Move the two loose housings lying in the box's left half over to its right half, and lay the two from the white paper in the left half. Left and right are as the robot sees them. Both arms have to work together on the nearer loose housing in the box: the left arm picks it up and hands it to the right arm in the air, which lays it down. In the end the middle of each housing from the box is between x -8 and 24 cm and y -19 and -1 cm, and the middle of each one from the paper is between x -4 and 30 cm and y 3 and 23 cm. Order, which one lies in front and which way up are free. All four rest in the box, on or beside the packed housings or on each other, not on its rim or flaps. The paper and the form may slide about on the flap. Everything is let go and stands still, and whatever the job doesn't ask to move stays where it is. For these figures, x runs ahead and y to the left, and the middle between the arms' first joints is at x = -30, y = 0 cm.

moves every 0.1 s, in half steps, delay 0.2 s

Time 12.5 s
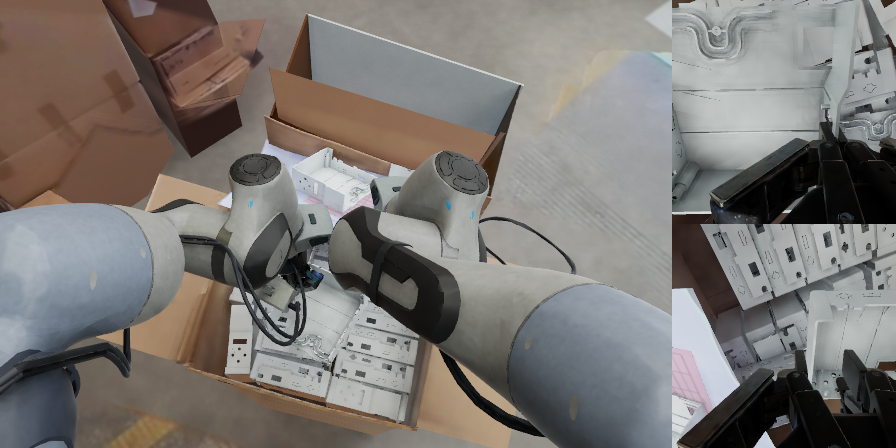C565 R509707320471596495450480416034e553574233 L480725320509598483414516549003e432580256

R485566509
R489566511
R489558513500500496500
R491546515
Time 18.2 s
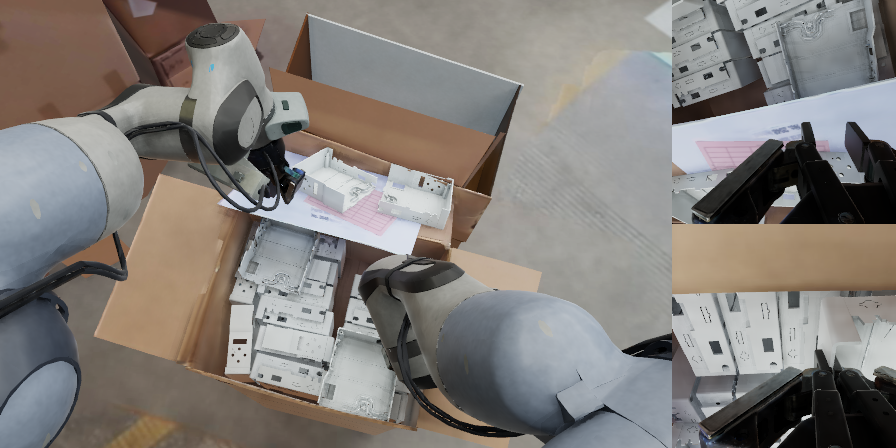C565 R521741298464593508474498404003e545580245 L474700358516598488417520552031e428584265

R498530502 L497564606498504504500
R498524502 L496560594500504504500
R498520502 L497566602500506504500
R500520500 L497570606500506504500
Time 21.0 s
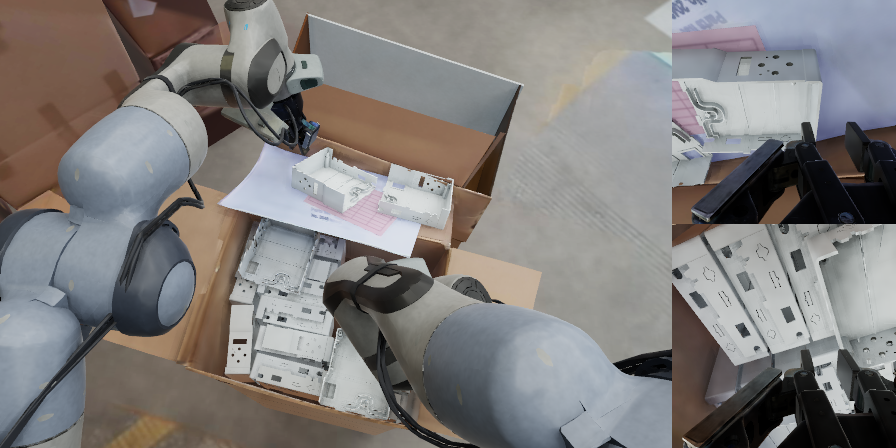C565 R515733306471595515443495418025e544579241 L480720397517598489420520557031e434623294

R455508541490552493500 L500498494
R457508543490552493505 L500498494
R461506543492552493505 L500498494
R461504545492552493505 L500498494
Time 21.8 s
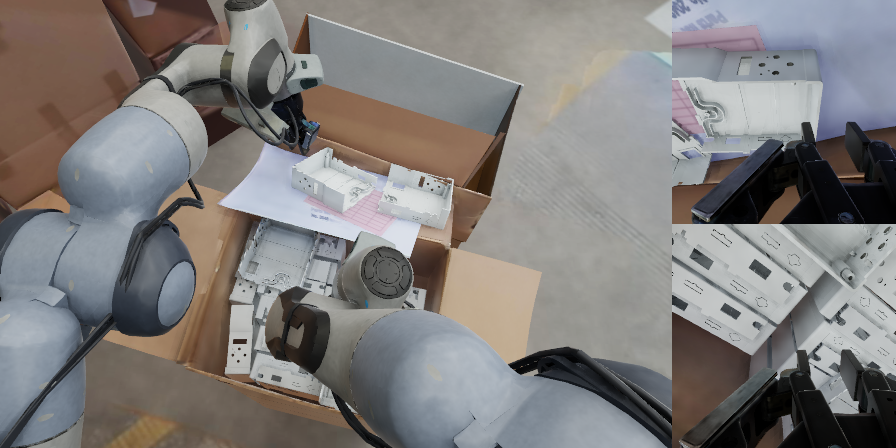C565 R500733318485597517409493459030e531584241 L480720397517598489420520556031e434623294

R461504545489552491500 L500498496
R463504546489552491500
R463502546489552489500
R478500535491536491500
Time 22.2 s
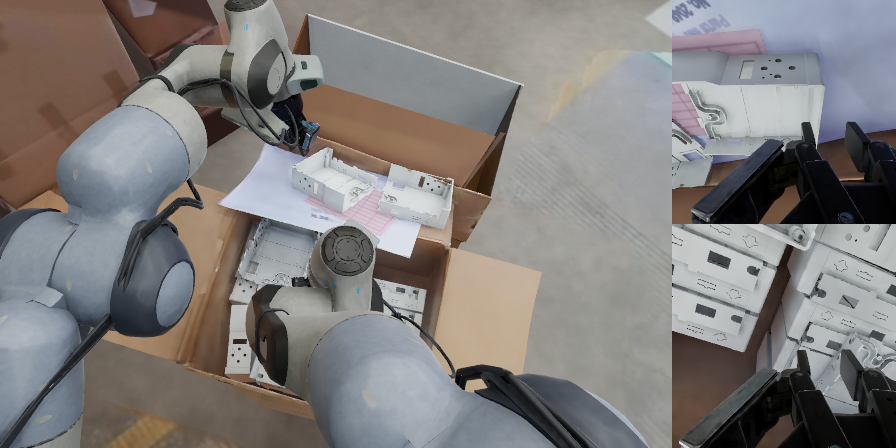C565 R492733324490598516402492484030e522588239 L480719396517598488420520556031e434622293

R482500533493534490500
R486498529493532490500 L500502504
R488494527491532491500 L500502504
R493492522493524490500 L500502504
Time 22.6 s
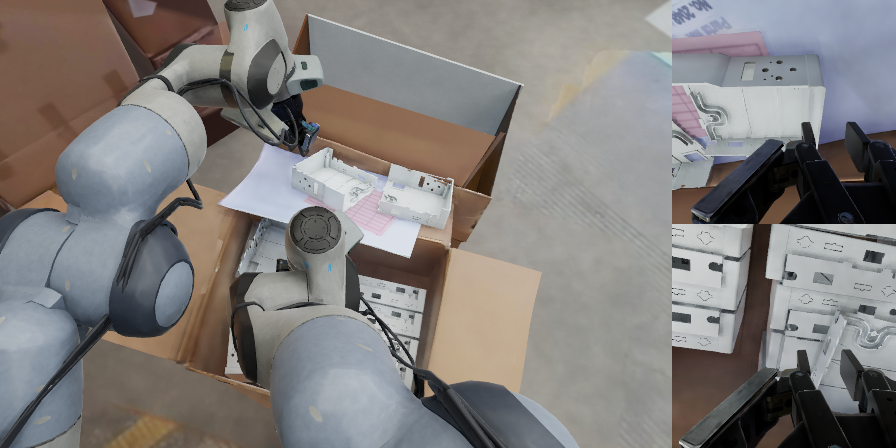C565 R486734329494599513400493505030e515594238 L480719395517598488420520556031e434622293

R495492520495520490500 L500502504
R499492516495520490500 L502502504
R499490514495520488500
R499490514495520488500
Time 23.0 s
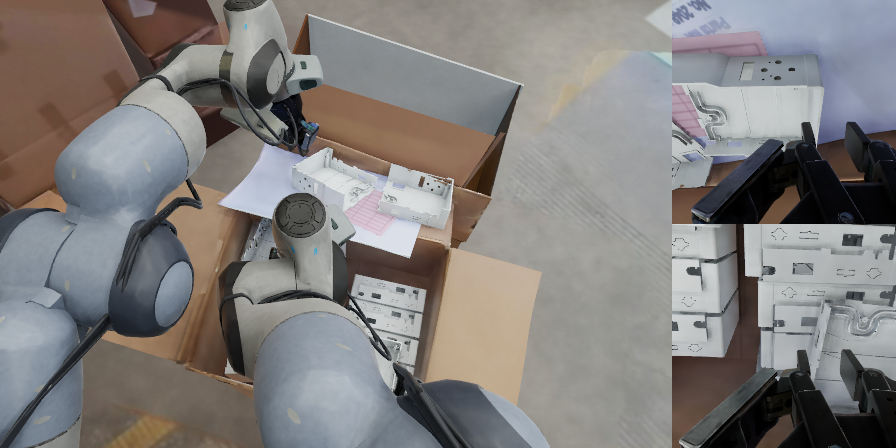C565 R483735332496599511402494516030e512597239 L479719396517598488420520556031e434622293

R501488514497516490500
R503490514497514490500
R505490512497514490500
R508488507497512490500
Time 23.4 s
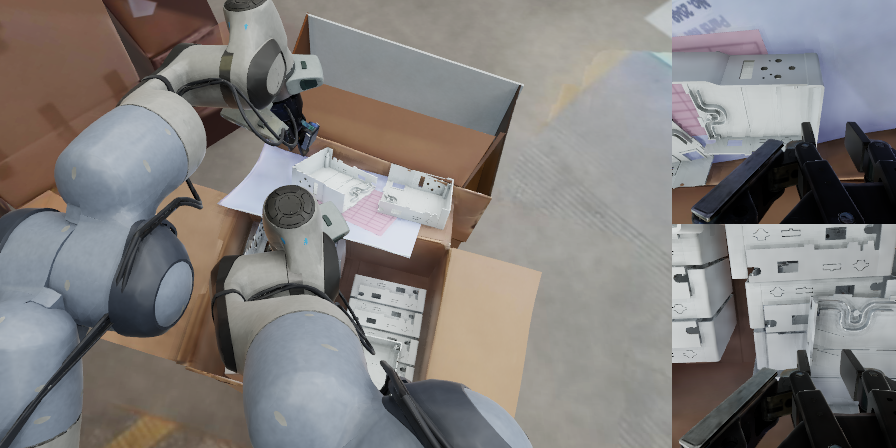C565 R481735334497600509403495524030e510599239 L480719396517598489420520556031e434622293

R510488507497508490500
R514486503499506490500
R514486503499504490500
R516486501499504490500
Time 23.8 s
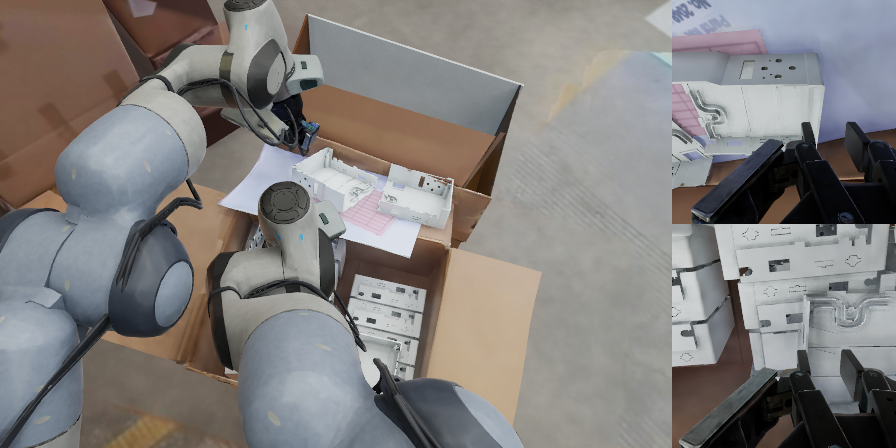C565 R480735335498600509404496528030e508601239 L480719396517598489420520556031e434622293

R516486501499504490500
R512488501499504492500
R506492500
R504496500
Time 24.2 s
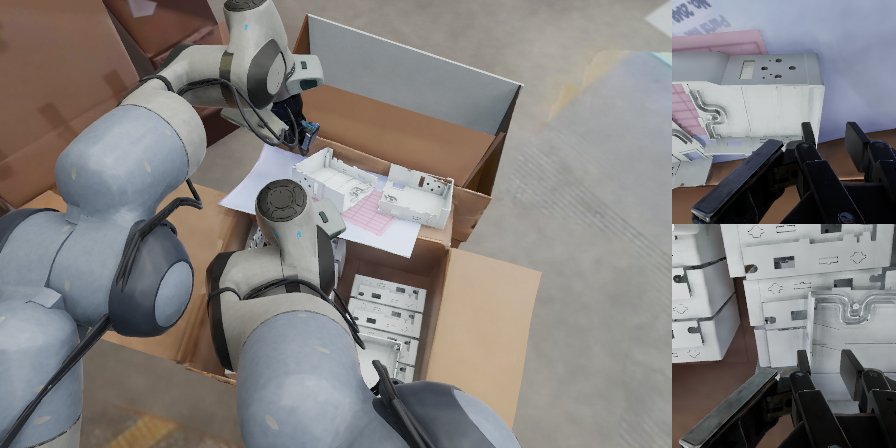C565 R481734335501600509404498529030e508601239 L480719396517598489420520556031e434622293

hold
hold
hold
hold
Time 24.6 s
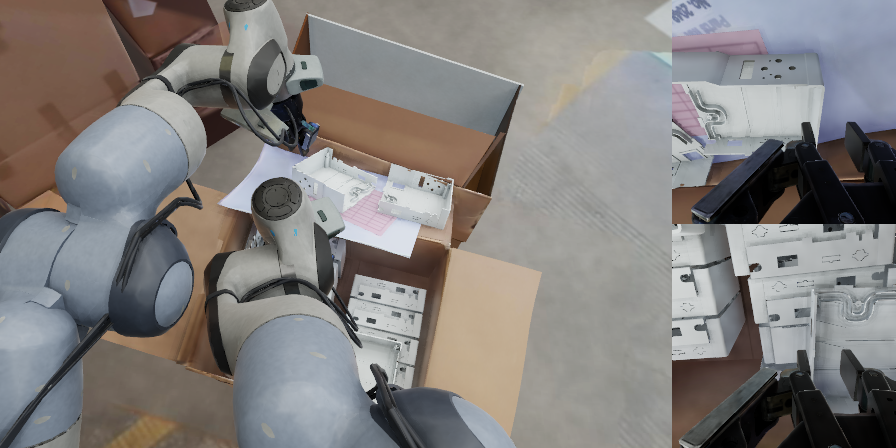C565 R482733335503600509404500530030e508600238 L480719396517598488420520556031e434622293

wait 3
R498510502 L502508500
R500520502 L504516500
R500548504 L508542497500500502500
R500574506 L514564495
R499588508 L516574493
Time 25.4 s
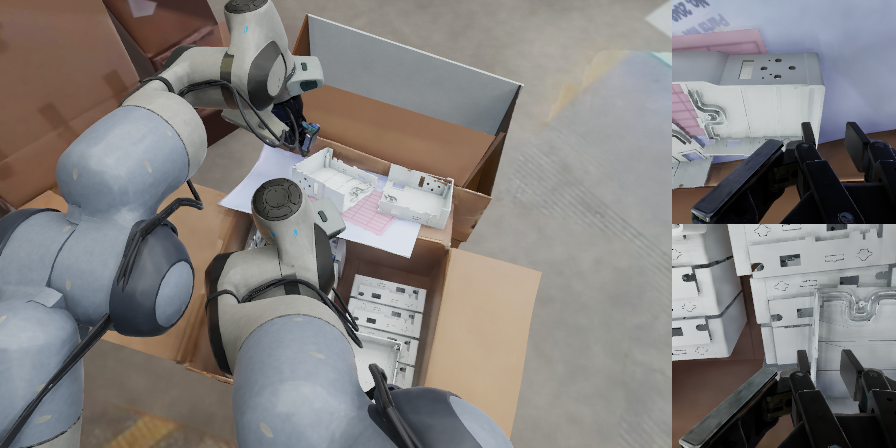C565 R482734335504600508404501530030e507601238 L480721396517598489420520556031e434623293

R497592512500500504500 L518576493500502504500
R493576512 L514558493
R489556513 L510540495
R487532511503498508500 L506518502
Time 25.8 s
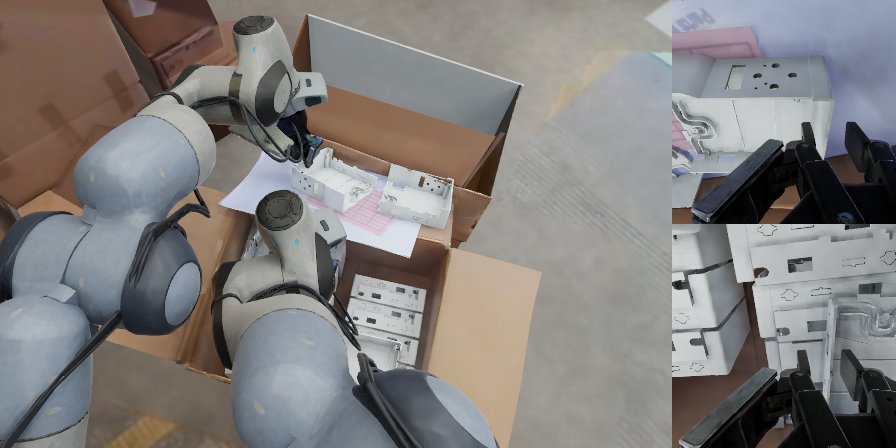C565 R484747335506600507405504530030e505607242 L482733394517598488420521556031e435627295

R485514509503498508500 L502504504
R484506505503498508500 L500498504
R484502505501498508500 L500498504
R488504503501498508470 L500498504502500504469
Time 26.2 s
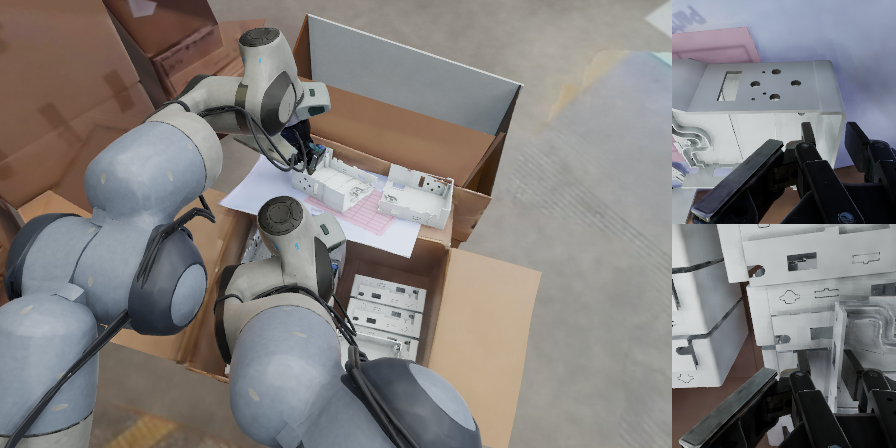C565 R484750336507600507405504530030e504611245 L482735394517598488420521556031e436629295

R488506501501500508470 L500498504502500504469
R492506501500500506472 L500498502502500504471
R496504500500500504487 L500498500500500502486
L498496496
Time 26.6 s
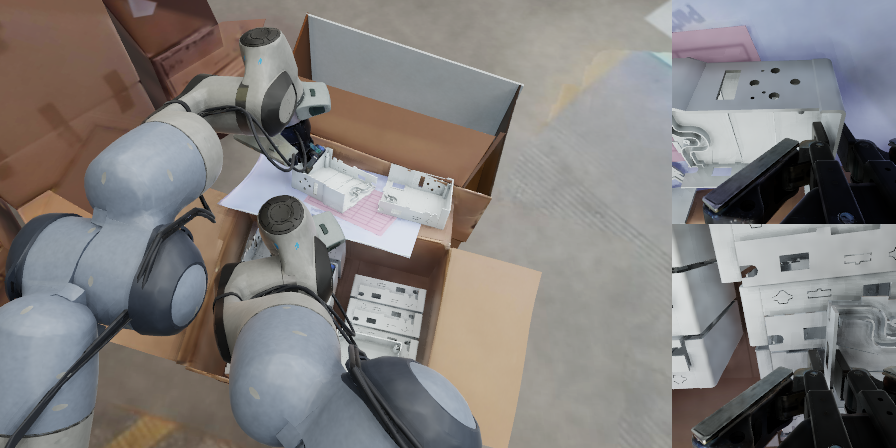C565 R483751336505600507405502530008e504611245 L483735394516598488420520557009e436629295

L498494494
R498494494 L495486490
R499488492 L493478484
R501468484 L488456473
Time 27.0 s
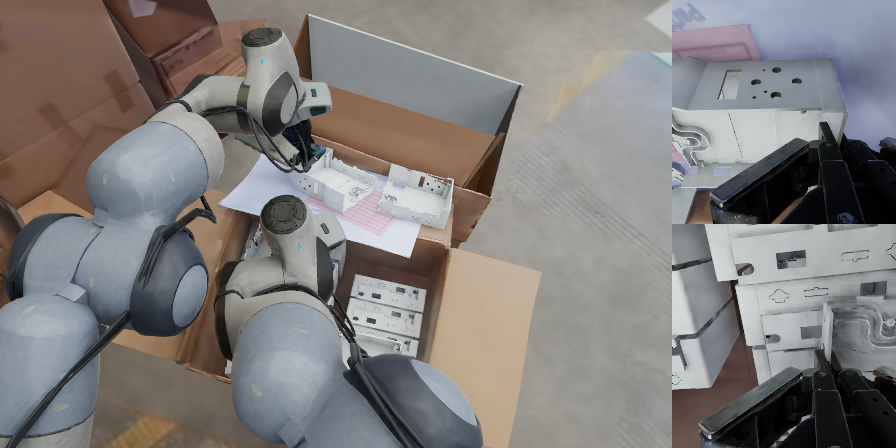C565 R483751337503600507405501530003e504611245 L483735394516598488420520557003e436628295

R503448478 L483434461
R504444476 L481424453
R508444473 L479426447
R516452473 L477438447
R520460473 L479452451
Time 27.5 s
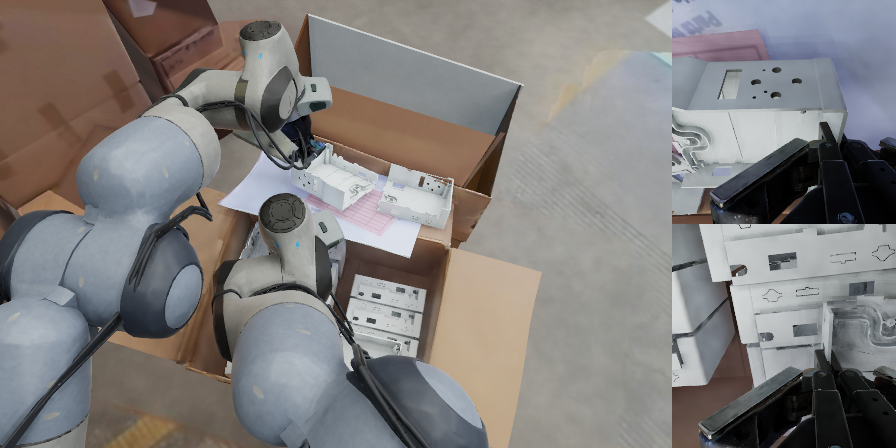C565 R481748337502600508405499530003e505610245 L483729393515598490420519557003e436624293

R522466475 L479464455
R523470477 L483474461
R523474481500500494497 L484478465
R521476481500500494497 L486478467
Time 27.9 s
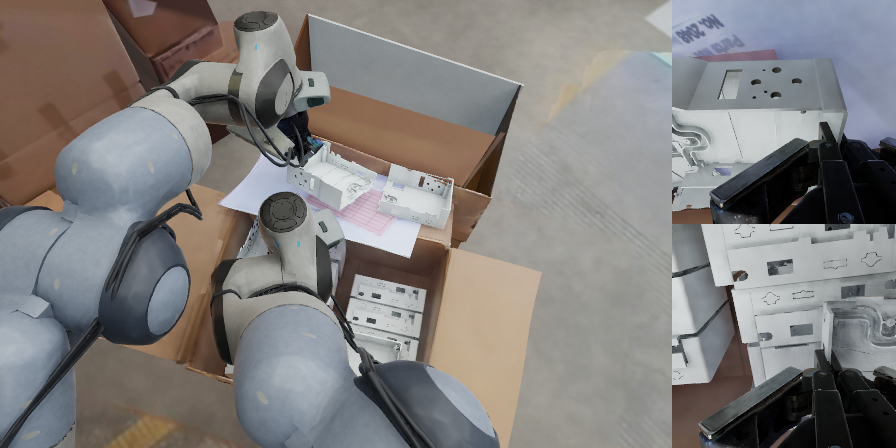C565 R481745335500600508405498530003e506607243 L481722389514598489420518557003e435616290

R521476483500500494497 L486474467
R521476485500500494497 L488472467
R517478485 L488474469
R509482487 L490480473
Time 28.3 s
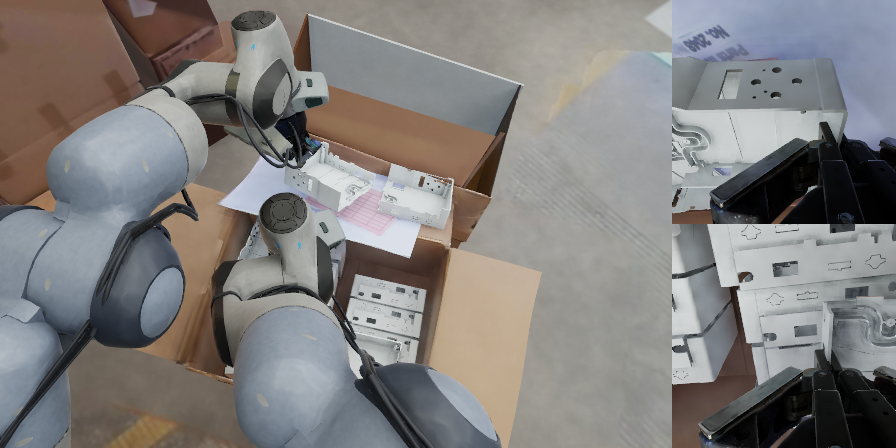C565 R482744335501600508404499529003e506606243 L480721388514598489420518557003e434614289

R503490490 L490484475
R502498496 L490488477
L490490477
R500506504 L492490476
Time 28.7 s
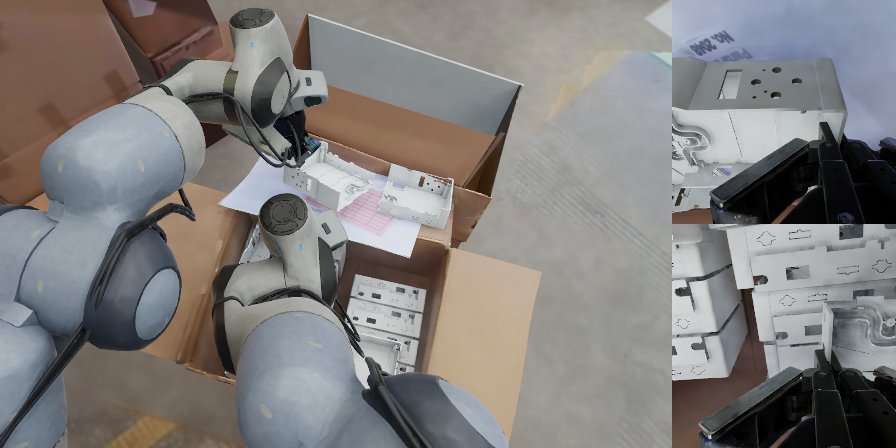C565 R483741333503600508405500530003e507603241 L480719387514598489420517557003e434612288

R500506506 L492490476
R498504506 L497494478
R498504506 L501500482
R498504506 L503506488
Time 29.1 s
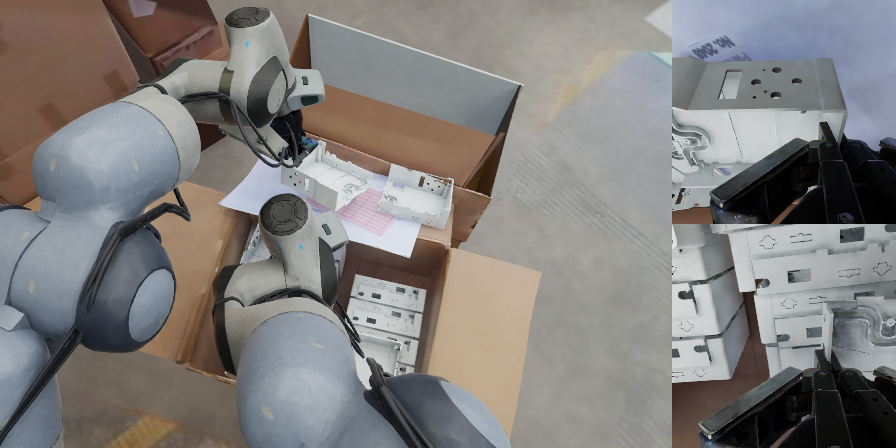C565 R483741332503600507405500530003e507603240 L479718386514598489419518557003e433610288

R498504506 L506508496
R498504506 L506506502
R498504506 L504504504
R498504506 L502502506
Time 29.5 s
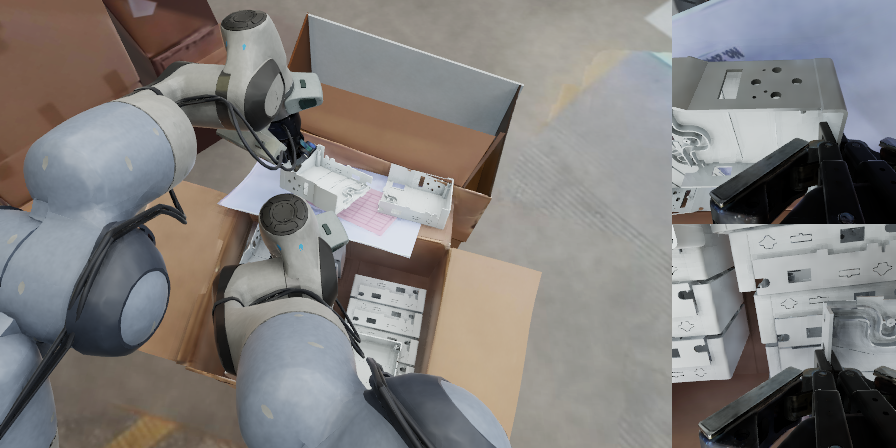C565 R483741332503600507405501530003e507603240 L479718384515598488419519556003e433608286

R498504506 L501502508
R496504506 L500502506
R496502506 L502502506
R496502504 L502502506
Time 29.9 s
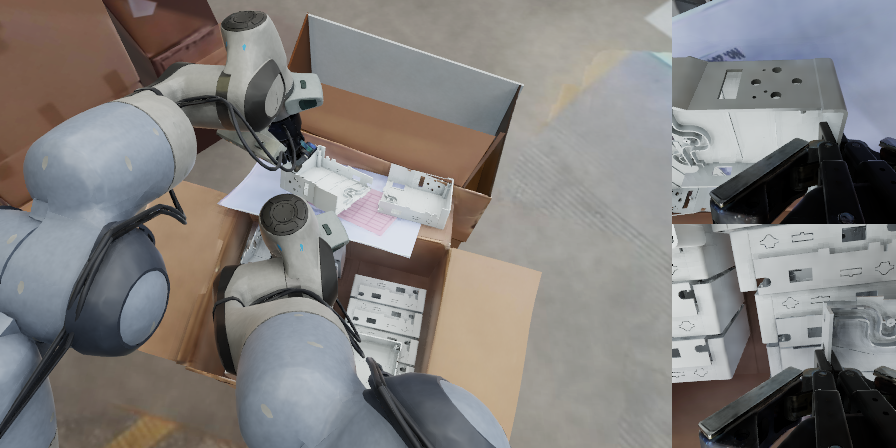C565 R484742332503600507405501530003e507603241 L479718384515598488420519556003e433608286

L504502506
L502502506
L502502506
L502502506
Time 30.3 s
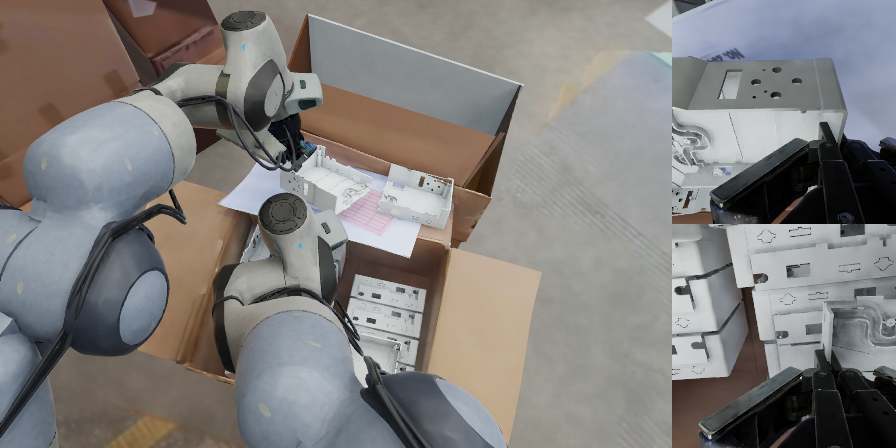C565 R483742333503600508405501530003e507604241 L479718384515598488420519557003e432608286

L502502506
L502504504
L502504502
hold
hold
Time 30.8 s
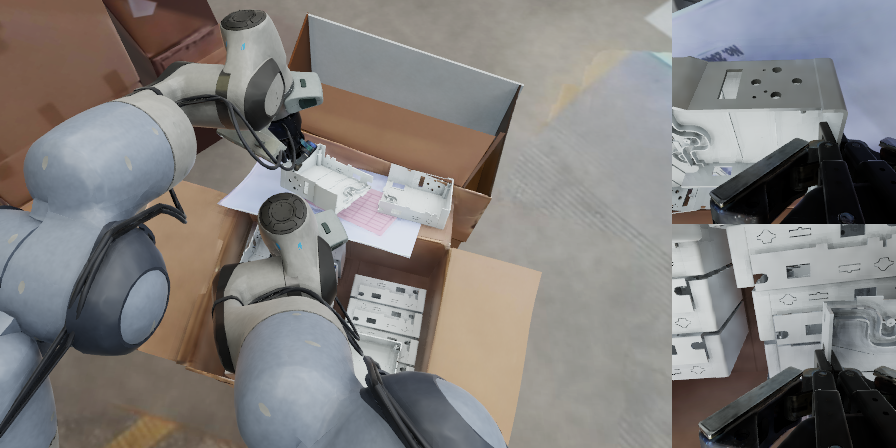C565 R483742333503600508405501530003e507604241 L479718384516598489420519557003e433608287

hold
hold
hold
hold
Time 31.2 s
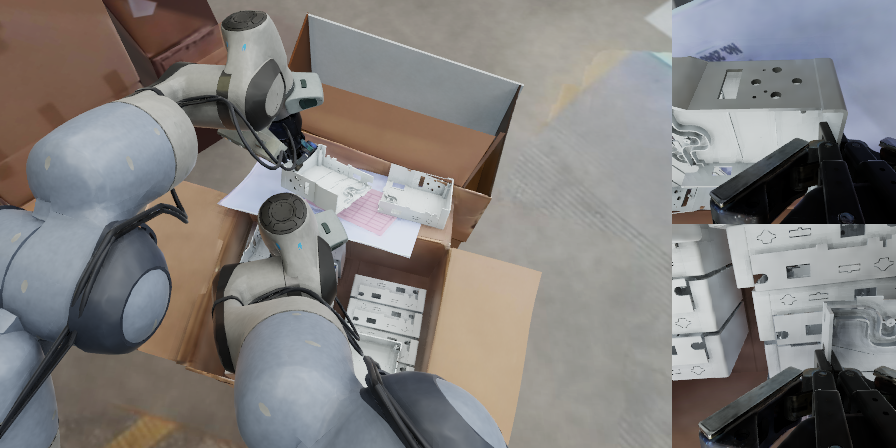C565 R483742333503600508405501530003e507604241 L479718385516598489420520557003e433609287

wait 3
R512498493
R523500486
R550502475500498500497 L493490488502498502497
R576502459 L489480479504494502497
R573500457 L486478475504494502497
R577496451500494504497 L475460454510490503497
R573492449500494504497 L464446436512486503497
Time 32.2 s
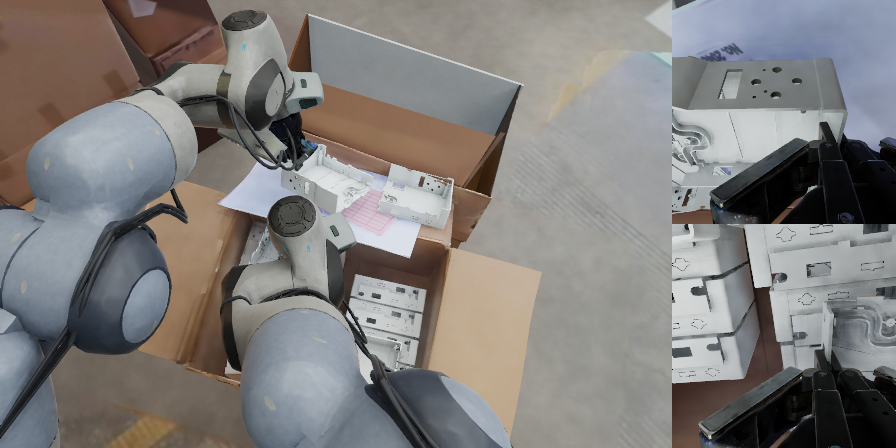C565 R489744332505600507405502531003e508603242 L479718384516598489420519557003e432608286

R575490449502494506497 L455438419514484505497
R577490447502494506497 L446430405514482505497
R577492445502494506497 L439428400516480505497
R579492445500494506497 L437430396516480505497
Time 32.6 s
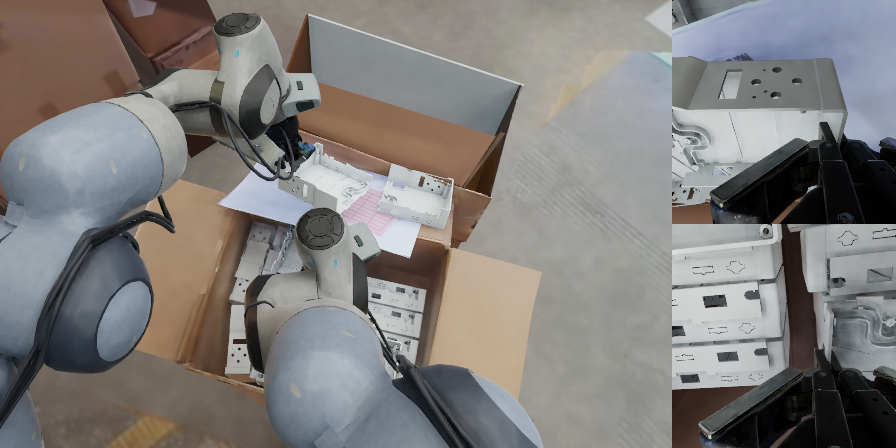C565 R500745327505600507405503530003e512599242 L478712380516599494418516554003e431600281

R579492445502494504497 L437438392516480505497
R581492445502496504497 L439444388516480505497
R579492445502496504497 L443452391516480505497
R577492445502496504497 L445466387516480503497
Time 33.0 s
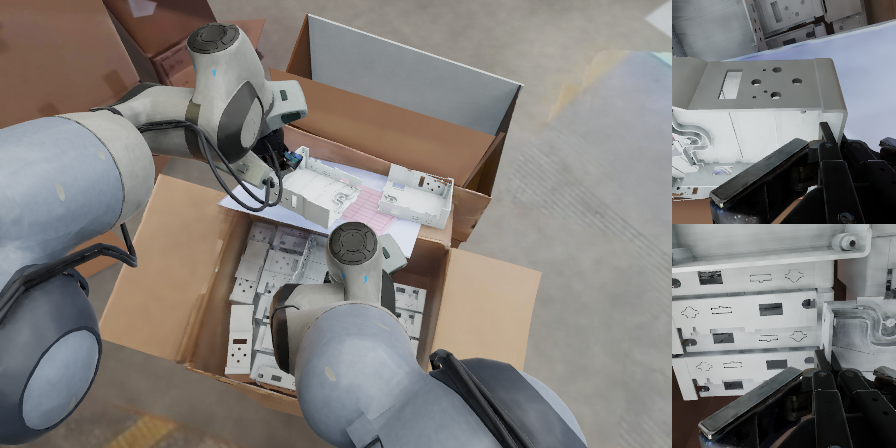C565 R511745322505600507404503528003e517595243 L472703370514599502414512549003e428586267

R575492447502496504497 L445478385516482503497
R573492449502496504497 L447486385514482503497
R561496456502496504497 L448492383514482503497
R550500461502496504497 L448494383514482503497
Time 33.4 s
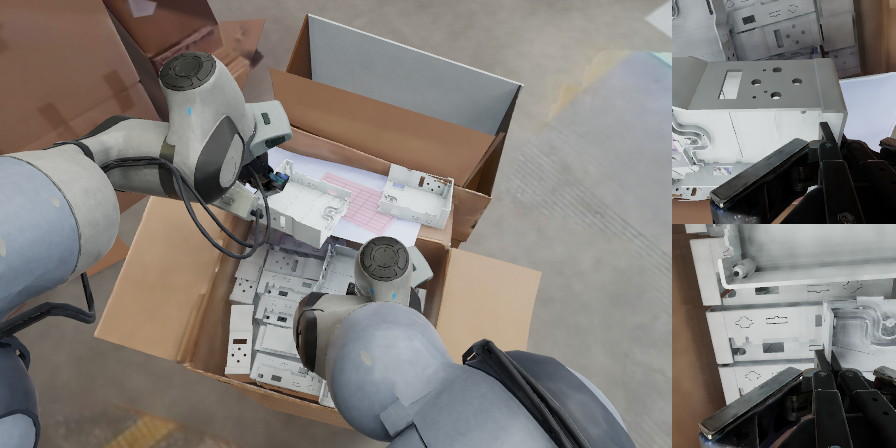C565 R523747316505600507404502528003e522592245 L465699355512599509410508542003e425577252

R540502467504496504497 L450494381514482503497
R526508474504496502497 L448504383516482503497
R517512479 L449510385518484503497
R511510483 L456512403518486503497
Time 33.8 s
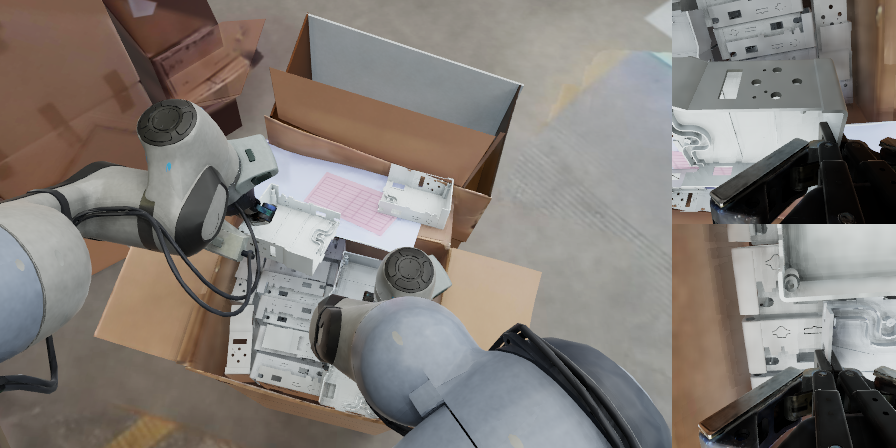C565 R528748313503600507404501527003e526590247 L460700342511598514407506535003e422572240

R511510485 L463534422518488503497
R513510489 L472554442520490503497
R515510491 L481552459518492501497
R516510493 L488566475518494499497
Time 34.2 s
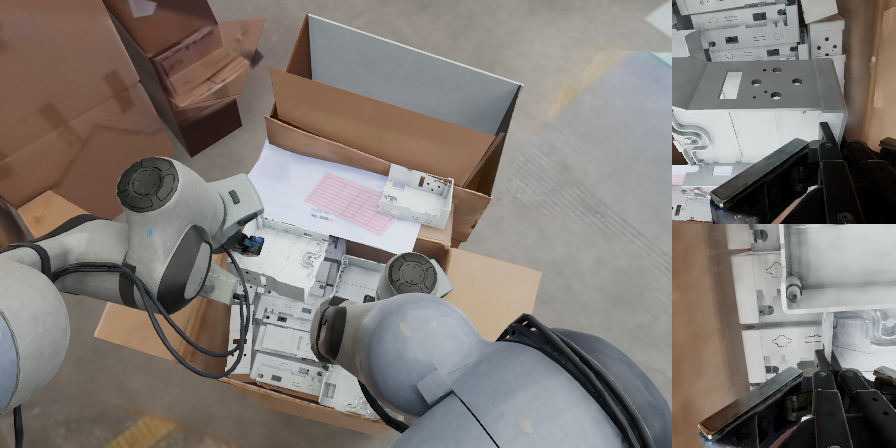C565 R527749312502600507404500527003e527591249 L456704332510598520405503530003e421570233

R516510493 L493578490518496499497
R516510495 L496592502518496499497
R516510495 L503604510516496495497
R516508495 L507612516516496493497e588558623
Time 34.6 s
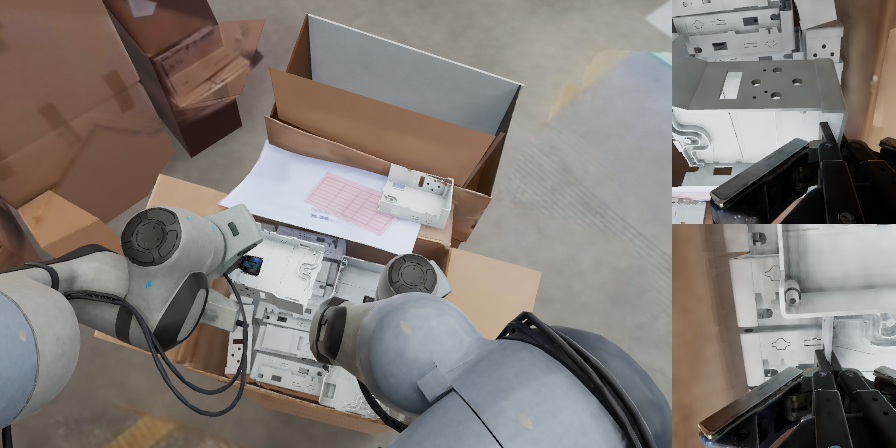C565 R527750312501600507404500527003e527591249 L454713329508595530404500527003e423572239

R516508497 L515606515516498495497e601562612
R516508497 L523606521516500497497
R516506495 L528600530516502497497
R512506495 L522572531514500497497
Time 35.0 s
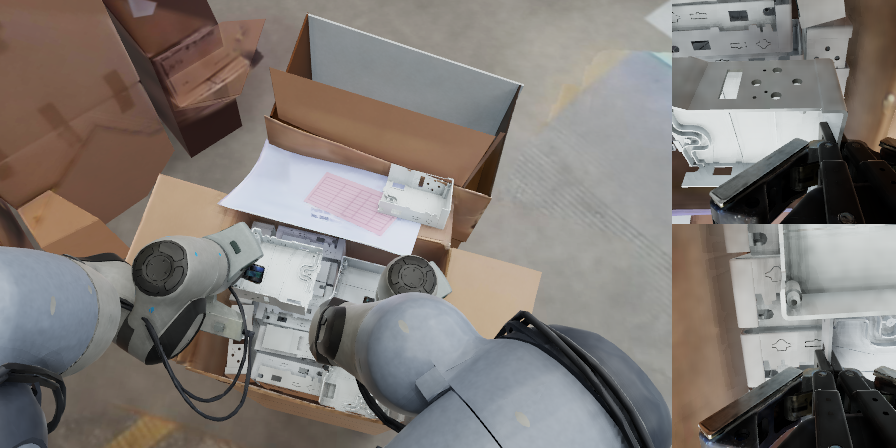C565 R527750312502600508404500526003e527591249 L455728331510593536403500525003e431579253

R508504494500500500522 L516562529512500497497
R507502492500500500523 L514556525510498495497
R507502492498500500521 L511546515508498495497
R504500496498500500509 L508544507506498496497
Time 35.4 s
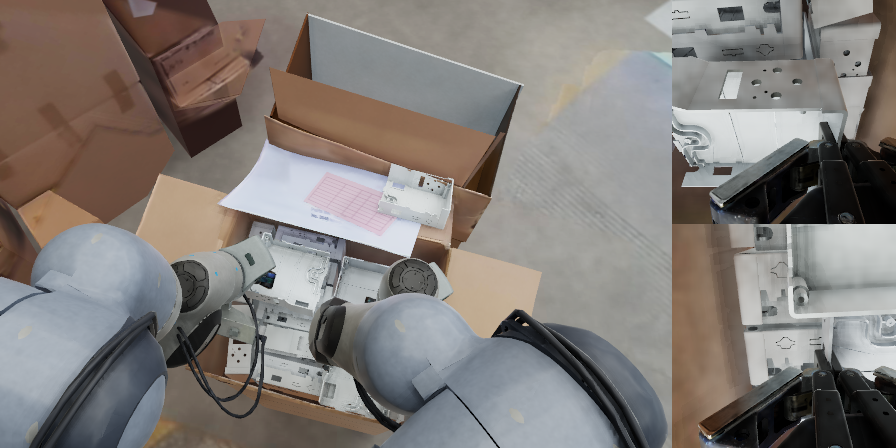C565 R528751312502600509403500526010e527592250 L457738335510591540404499527003e442588264

R498480498 L508536499504498496497
R496464500 L508528497504498496497
R494434498 L508518495504498494497
R492406495 L508508495504496494497e501512512
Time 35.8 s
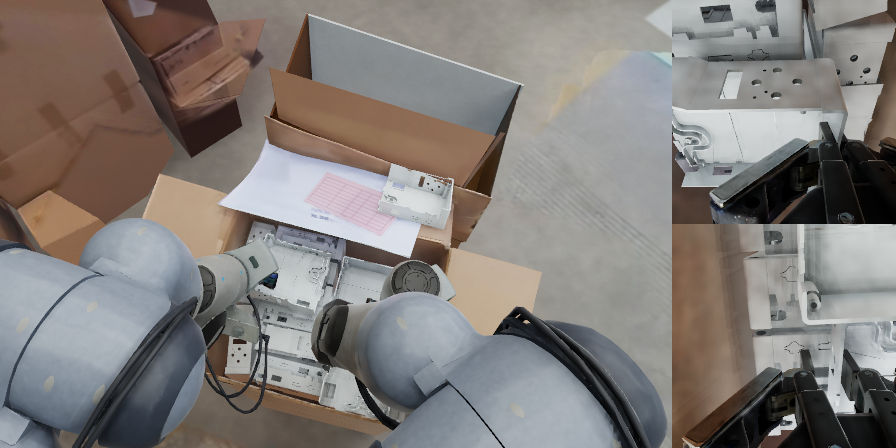C565 R530751311503600509403501526025e527591249 L457745337510591541404498527003e447594269

R487396485 L505506492
R487388481496502506500 L505504490
R488386477494502506500 L501502492
R493398478492504506500 L499502492
